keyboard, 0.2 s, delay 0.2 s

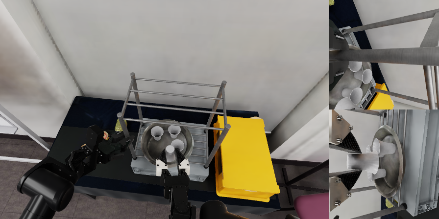R 22 754 312, -7 53 85, -100 -7 -4, 40. L -149 702 361, 55 47 69, 78 0 -63, 18. Camera 1051, 0 82 58, 100 0 0

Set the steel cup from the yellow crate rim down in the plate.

R> a8 f5 w6 e2 l1 x40 L> x18
